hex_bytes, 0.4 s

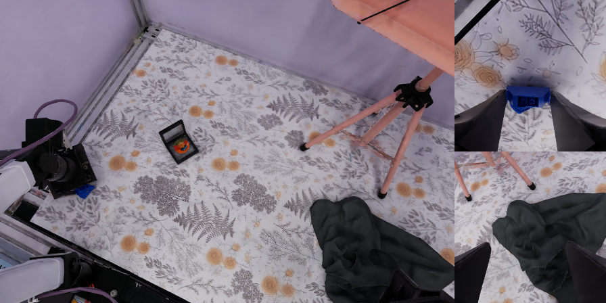R 311 509 -29, 48 38 79, 77 25 -58, 84. L -379 739 214, -16 95 25, 88 3 46, 47. Camera 760, 0 92 38, 100 0 0

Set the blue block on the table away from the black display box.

8008008008008008000008037FF8098047F3804937
